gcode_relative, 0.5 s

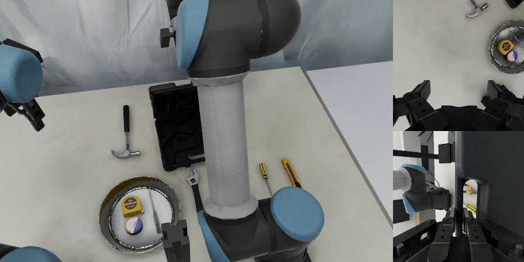R 472 -163 232, -84 0 -55, 55 1 -84, 11. L 328 272 336, -3 1 -100, -68 -73 1, 85. Camera -200 -3 883, 59 -15 -80, -23 -97 1

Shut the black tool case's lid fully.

T1 G91 G1 X-80.3 Y-1.7 Z-44.6 A0.4 B-24.5 C-0.5 S0.0
